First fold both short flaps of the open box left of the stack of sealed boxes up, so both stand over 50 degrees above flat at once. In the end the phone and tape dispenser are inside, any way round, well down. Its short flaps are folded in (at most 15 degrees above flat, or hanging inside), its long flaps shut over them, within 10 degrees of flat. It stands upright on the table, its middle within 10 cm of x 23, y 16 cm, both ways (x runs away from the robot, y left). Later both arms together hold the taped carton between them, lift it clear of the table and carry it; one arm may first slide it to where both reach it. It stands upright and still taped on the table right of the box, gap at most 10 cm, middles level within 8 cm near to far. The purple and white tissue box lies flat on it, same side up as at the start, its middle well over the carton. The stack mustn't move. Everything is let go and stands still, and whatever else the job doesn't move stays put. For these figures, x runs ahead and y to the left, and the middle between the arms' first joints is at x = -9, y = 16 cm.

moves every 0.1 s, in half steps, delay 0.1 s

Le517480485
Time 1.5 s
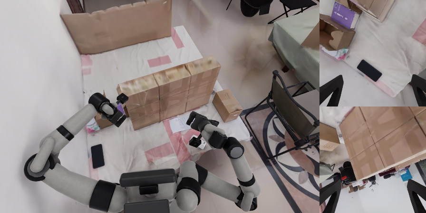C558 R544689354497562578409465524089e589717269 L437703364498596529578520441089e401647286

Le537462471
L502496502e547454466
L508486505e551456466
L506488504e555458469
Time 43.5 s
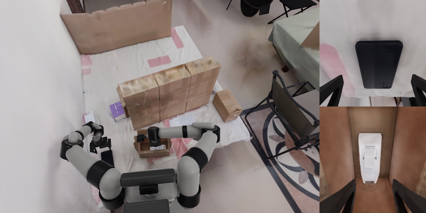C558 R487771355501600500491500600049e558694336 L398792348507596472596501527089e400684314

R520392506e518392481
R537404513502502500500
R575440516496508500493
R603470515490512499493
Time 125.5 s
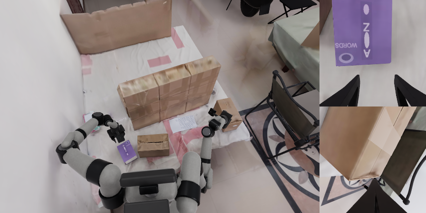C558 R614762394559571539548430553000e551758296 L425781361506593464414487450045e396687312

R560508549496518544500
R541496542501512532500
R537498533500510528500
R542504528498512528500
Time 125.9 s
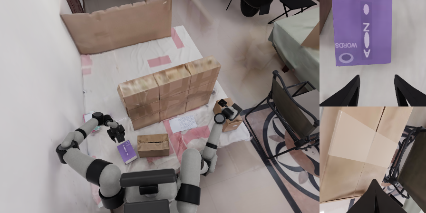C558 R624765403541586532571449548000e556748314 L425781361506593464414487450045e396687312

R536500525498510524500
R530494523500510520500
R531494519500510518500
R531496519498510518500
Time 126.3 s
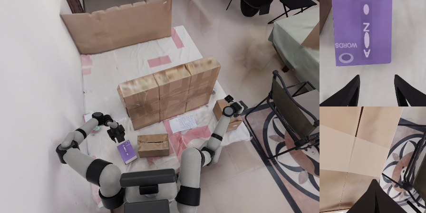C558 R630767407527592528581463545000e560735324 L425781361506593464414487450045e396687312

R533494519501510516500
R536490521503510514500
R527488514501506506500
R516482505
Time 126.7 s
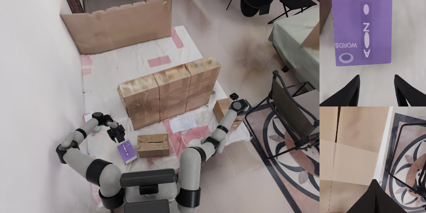C558 R635769409517595525588474539000e563723331 L425781361506593464414487450045e396687312

R508488505
R506496501
R504500500
R504498500
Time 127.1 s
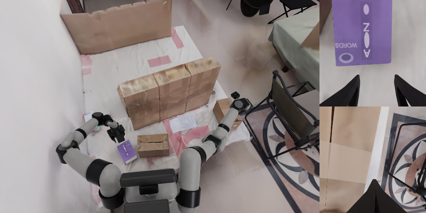C558 R635767410518595526588473540000e563721331 L425781361506593464414487450045e396687312

R506498501
R504500498
hold
hold
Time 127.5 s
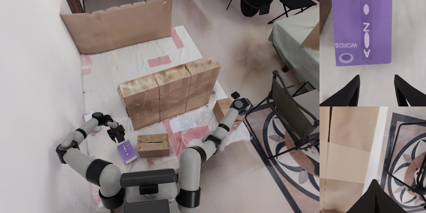C558 R635767410519595526587472540000e564721331 L425781361506593464414487450045e396687312

hold
R500498502e502496500
R499492512504498500500e508492499
R496484524506494499500e514488497
R496478528506494497500e518480496
R495474530506496497500e522474496
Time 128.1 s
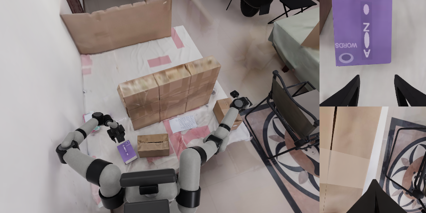C558 R633765415518594529585470543000e566718331 L425781361506593464414487450045e396687312

R498476526506496499500e527470494
R501482516e529468490
R506490504e529470486
R507500493e530472482
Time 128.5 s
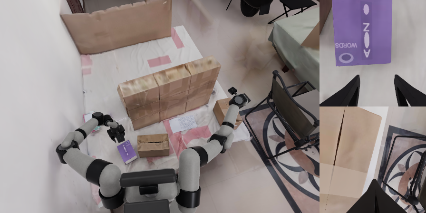C558 R631763419517593532584469545000e571713329 L425781361506593464414487450045e396687312

R512506481498504500500e530474480
R521510470494506499500e525472484
R523514466494510499500e519474488
R521510466496510500500e517476487
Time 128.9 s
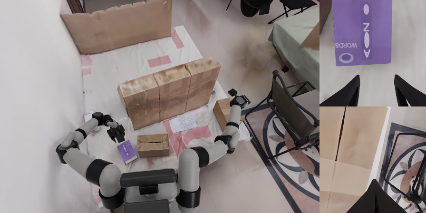C558 R632766416517594530585471544000e575708327 L425781361506593464414487450045e396687312

R518504471496508500500e515482489
R520498480496506500500e506488495
R508496495e500494500
hold
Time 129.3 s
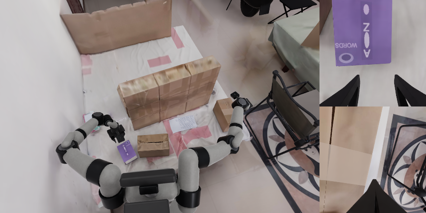C558 R635768411518595526587472541000e578705325 L425781361506593464414487450045e396687312

hold
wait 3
R506498504506500499500
R513498507510498495500
R512518501506498497500
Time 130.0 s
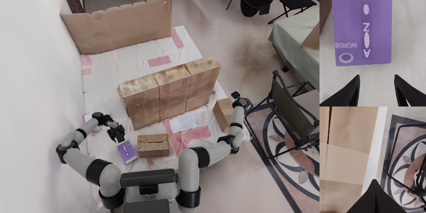C558 R636767412518594528587471540000e578705325 L425781361506593464414487450045e396687312

R511538493
R504546494
R494544501
R484524505500498502500
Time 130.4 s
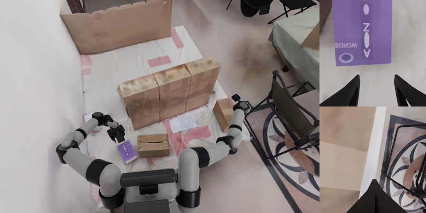C558 R638774410519594529587470540000e577708325 L425781361506593464414487450045e396687312

R478512498498500504500
R477506490
R480510480496500504500
R480516472494500501500
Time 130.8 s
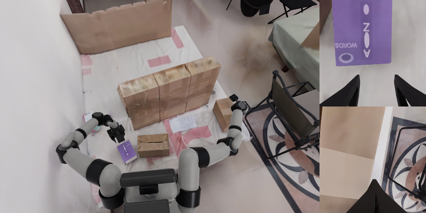C558 R634774411517594530587471540000e578709323 L425781361506593464414487450045e396687312

R481520468492500503500
R469526459492500503500
R458528456492500505500
R452532454490496503500
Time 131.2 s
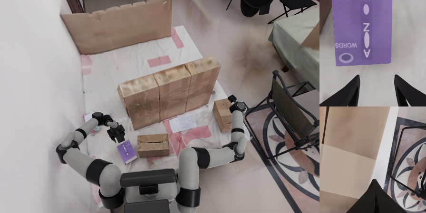C558 R629772408517594529587472540000e584709316 L425781361506593464414487450045e396687312

R450538454490496505500
R444542455488496505500
R440548455485496507500
R435546460487492507500
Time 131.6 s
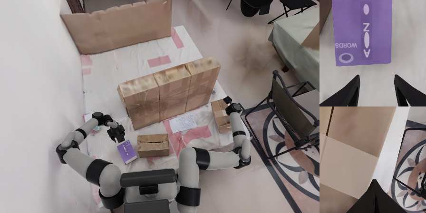C558 R619771403516595528586473544000e588708309 L425781361506593464414487450045e396687312

R437540466490492505500
R438540471492492503500
R436534476492490503500
R456534478492494505500
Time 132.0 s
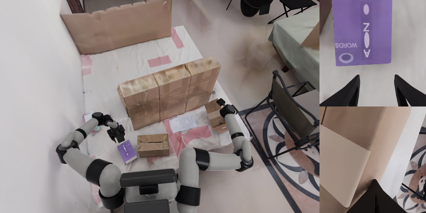C558 R608772402514595528582473550000e590708307 L425781361506593464414487450045e396687312

R480532478494498503500
R506518478
R517500483496502498500
R521468492
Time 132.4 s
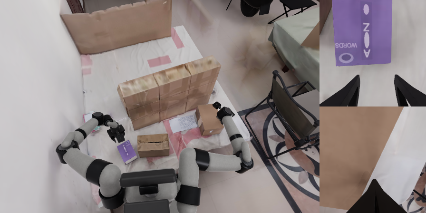C558 R606777398512596524583477551000e590707305 L425781361506593464414487450045e396687312

R510448495
R504436498
R502438498
R505452508496488498514
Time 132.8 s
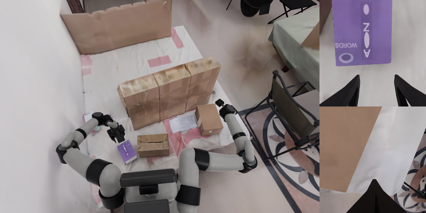C558 R608766398513596525582475551000e591702305 L425781361506593464414487450045e396687312

R508462523495474494511
R513486535493460489529
R515506539491452487521
R508524543489448489531
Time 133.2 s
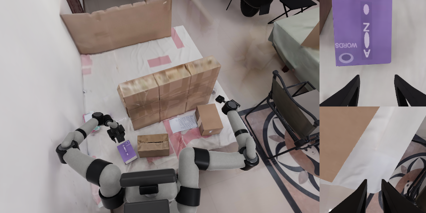C558 R612761405515596525563472572029e590699308 L425781361506593464414487450045e396687312

R506530545489448489522
R508528547489448489532
R506526549489446489522
R501522538493458491521
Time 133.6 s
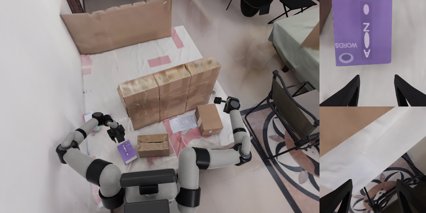C558 R616767414515596523527474593068e585704315 L425781361506593464414487450045e396687312

R495516530494470496512
R497508530496472496516
R502506528496474496512
R494504520498486498507
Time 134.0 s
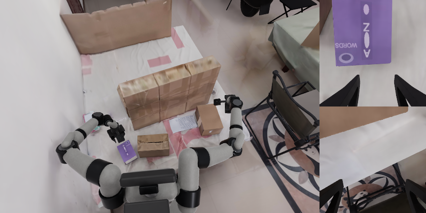C558 R618770419516597521506478597088e579706323 L425781361506593464414487450045e396687312

R487502515
R491498509
R496498506
hold
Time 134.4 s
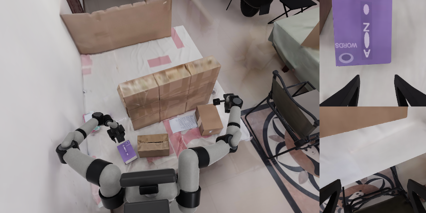C558 R616770420514597521504478597089e577705326 L425781361506593464414487450045e396687312

hold
R488492497500500496500
R475484492499498492500
R471480485497496490500
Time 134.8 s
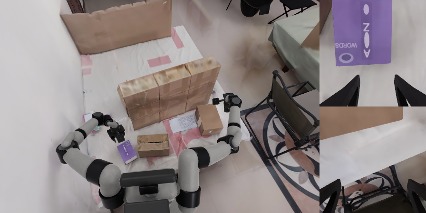C558 R612767422516596524502476597089e579705323 L425781361506593464414487450045e396687312

R482486476495502490500
R472500470491502487500
R454510470491498483500
R446516471491498483495
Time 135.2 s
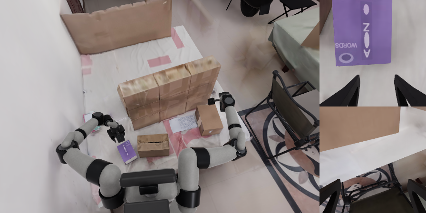C558 R606765419524594523501477597089e583702318 L425781361506593464414487450045e396687312

R450516470491500483495
R433514464490498477492
R407514460488496471495
R389516460491496469494
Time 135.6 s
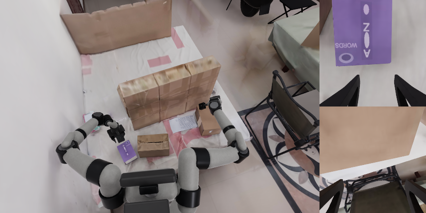C558 R593768413539590518496482598081e584702316 L425781361506593464414487450045e396687312

R384508468493496469500
R384504470492496471494
R384506470492496471496e450502548
R408522478496496480500e450500546
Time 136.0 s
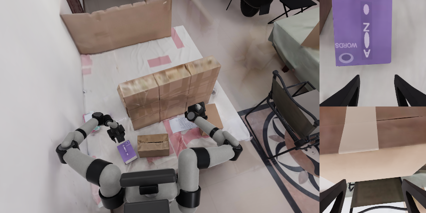C558 R568772403561578513489492599072e578706321 L425781361506593464414487450045e396687312

R436532493499498486500
R478516500501502492500
R492506497
hold
